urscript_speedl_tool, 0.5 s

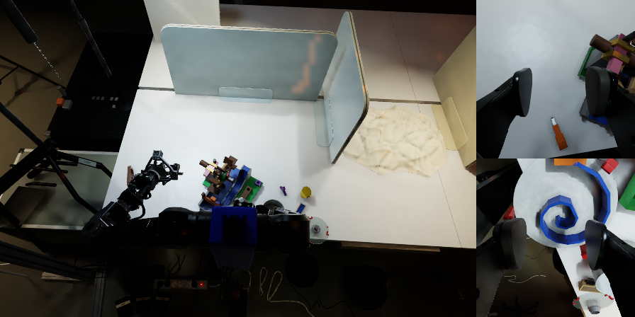R 15 1203 347, -2 100 0, 35 1 94, 57. L -264 1040 529, 22 71 67, 98 -17 -14, 53. Camera 1278, 1 88 48, 100 -1 0

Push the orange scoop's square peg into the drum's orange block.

speedl(in_tool([-0.001, 0.009, 0.060, 0.01, -0.02, 0.01]), a=5) # right
rq_move(89) # right
speedl(in_tool([0.001, 0.000, 0.000, 0.00, -0.01, 0.00]), a=5) # left
rq_move(96) # left
